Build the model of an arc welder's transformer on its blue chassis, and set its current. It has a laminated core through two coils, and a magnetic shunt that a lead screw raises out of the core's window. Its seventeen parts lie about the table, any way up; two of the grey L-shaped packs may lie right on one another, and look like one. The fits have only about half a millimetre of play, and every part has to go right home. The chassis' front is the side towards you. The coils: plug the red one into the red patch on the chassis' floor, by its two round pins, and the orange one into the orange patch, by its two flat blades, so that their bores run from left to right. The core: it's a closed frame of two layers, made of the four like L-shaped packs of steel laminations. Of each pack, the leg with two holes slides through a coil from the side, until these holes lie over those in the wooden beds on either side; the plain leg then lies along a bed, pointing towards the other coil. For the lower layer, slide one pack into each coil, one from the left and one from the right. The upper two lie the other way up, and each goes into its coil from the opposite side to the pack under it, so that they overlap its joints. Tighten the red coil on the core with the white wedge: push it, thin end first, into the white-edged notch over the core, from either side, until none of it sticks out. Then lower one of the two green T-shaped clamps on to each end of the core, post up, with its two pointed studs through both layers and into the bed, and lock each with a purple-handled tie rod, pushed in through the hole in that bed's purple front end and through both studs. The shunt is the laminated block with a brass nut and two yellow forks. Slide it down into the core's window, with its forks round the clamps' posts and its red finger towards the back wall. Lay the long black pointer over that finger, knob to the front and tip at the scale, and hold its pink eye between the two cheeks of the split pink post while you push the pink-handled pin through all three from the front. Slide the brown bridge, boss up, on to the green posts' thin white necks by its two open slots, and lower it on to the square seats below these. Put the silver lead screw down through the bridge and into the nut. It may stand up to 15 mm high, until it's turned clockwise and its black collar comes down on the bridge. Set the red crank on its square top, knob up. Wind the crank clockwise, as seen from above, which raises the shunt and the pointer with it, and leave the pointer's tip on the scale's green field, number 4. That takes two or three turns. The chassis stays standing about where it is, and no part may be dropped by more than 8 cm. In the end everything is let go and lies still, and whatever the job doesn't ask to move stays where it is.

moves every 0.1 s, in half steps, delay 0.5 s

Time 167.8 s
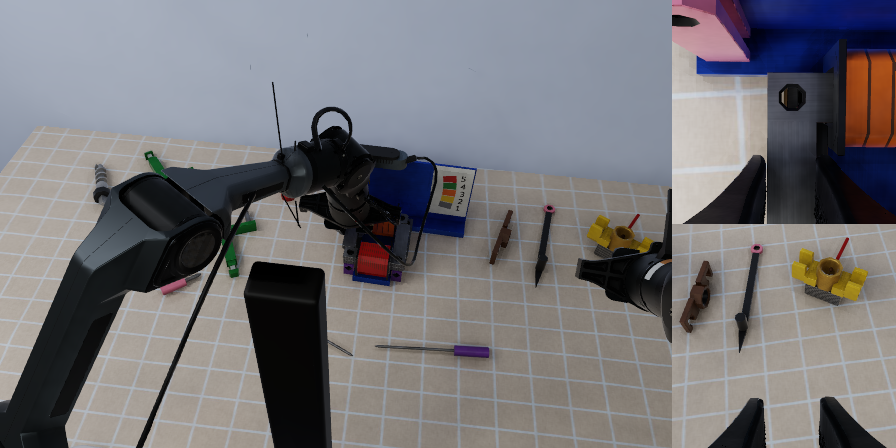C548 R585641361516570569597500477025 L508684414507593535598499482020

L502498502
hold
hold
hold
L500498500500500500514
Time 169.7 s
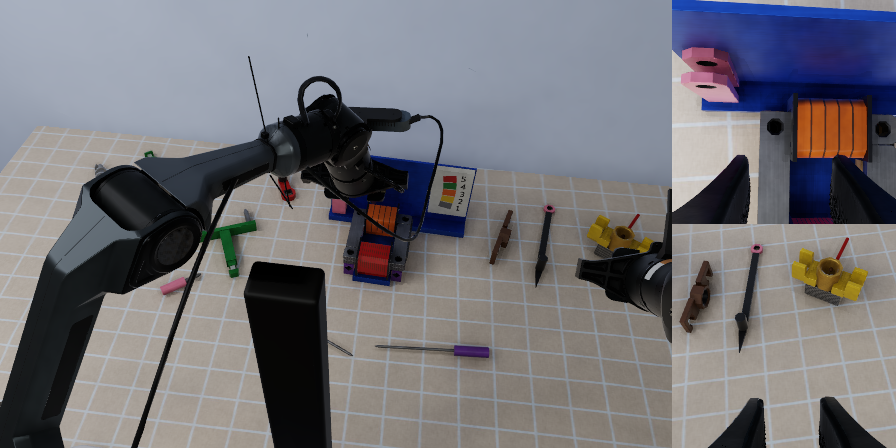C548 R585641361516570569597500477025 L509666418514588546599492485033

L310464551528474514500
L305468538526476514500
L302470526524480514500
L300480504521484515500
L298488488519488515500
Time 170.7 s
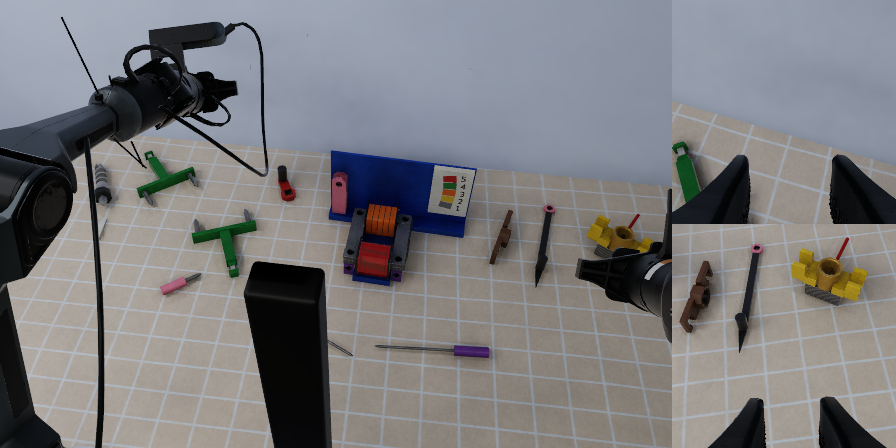C548 R585641361516570569597500477025 L444642445492557582599494514033

L422626360462514502500
L445636365454514505500
L458640371455514507500
L466624410463510512500
L470610446470506515500
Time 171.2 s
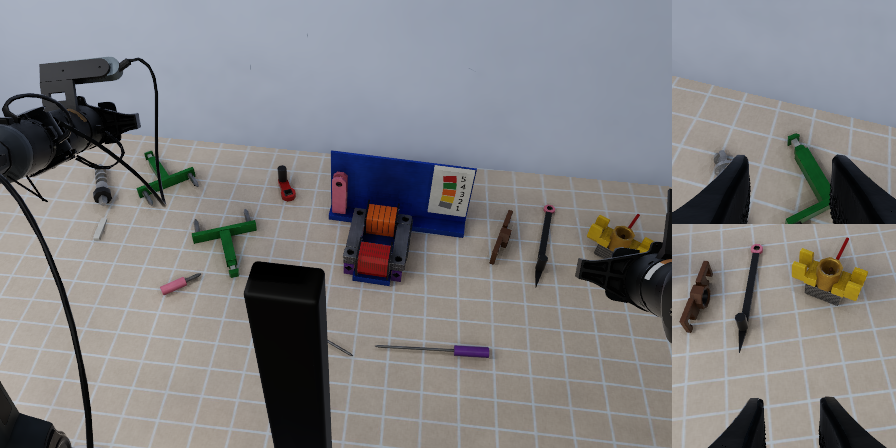C548 R585641361516570569597500477025 L414647431495553584599495509033

L472590478480502513500
L473576494485496510500
L472554492489494510500
L474538488489494510500
L473530482489494510500
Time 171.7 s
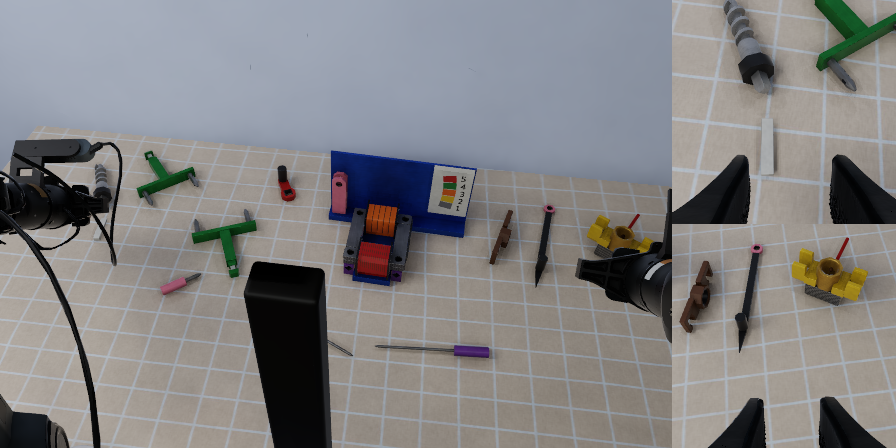C548 R585641361516570569597500477025 L409669410506571570600495496033

L473530480489494510500
L473530480489494510500
L473530480489494510500
L475526480489494508500
L483520482493494505500
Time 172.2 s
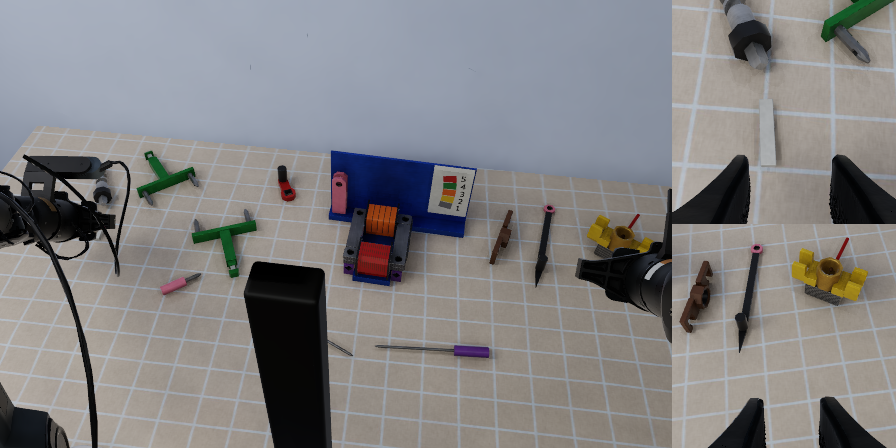C548 R585641361516570569597500477025 L409676412507573568600496494033

L490514487494496503500
L495506493
hold
hold
hold
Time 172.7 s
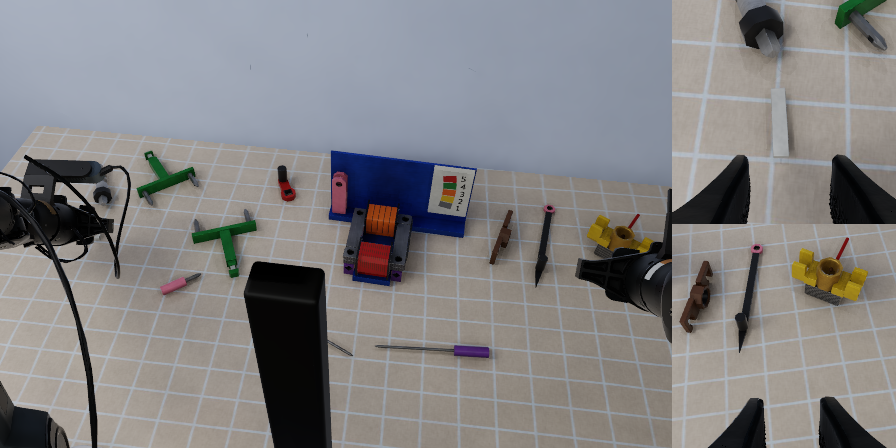C548 R585641361516570569597500477025 L407679410504575566600499495033

hold
L501508508
L502518514500498500500
L503524520502496500500
L502522528
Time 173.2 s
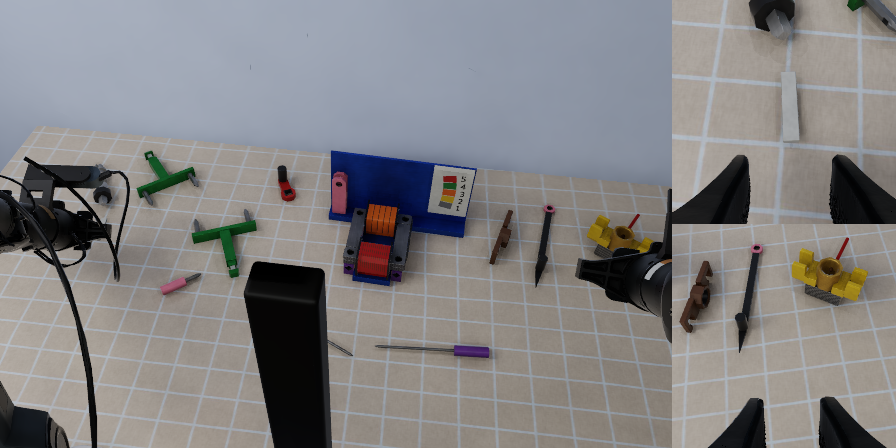C548 R585641361516570569597500477025 L406680409502576564600500496033

L503520532504496501500
L505518534
L505520534
L503520534
L503520534
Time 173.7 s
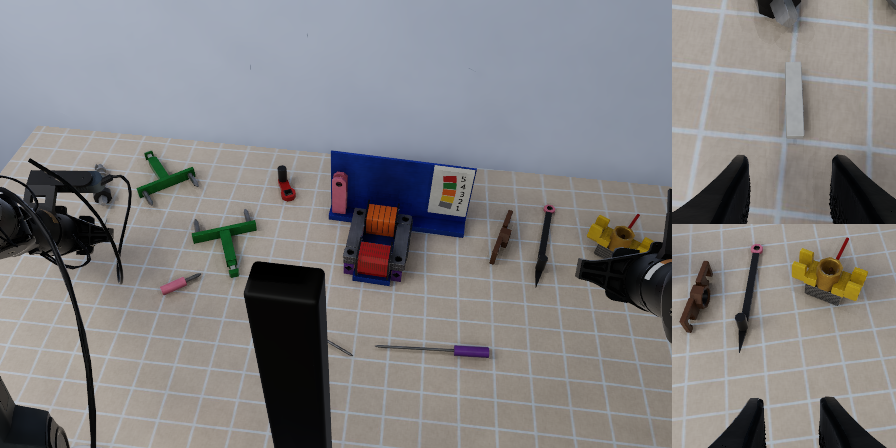C548 R585641361516570569597500477025 L406683409501577563600500498033

L505518536
L506508529
L507498521506502499500
L508498513
L510498511
